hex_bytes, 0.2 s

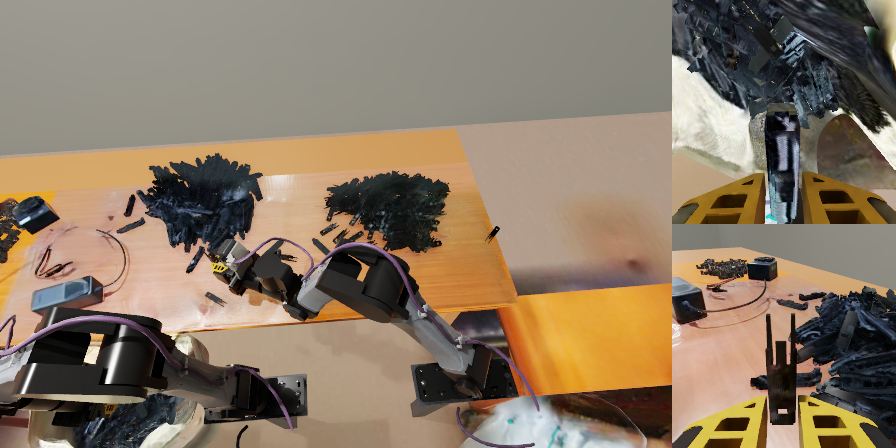R -290 751 384, -91 8 41, 41 -1 91, 11. L -456 777 99, 17 98 6, 8 -8 99, 14. Camera 826, -1 84 54, 100 2 0

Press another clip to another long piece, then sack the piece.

800800800800800800FFF8077FCA0D7FA80C7D2FFF
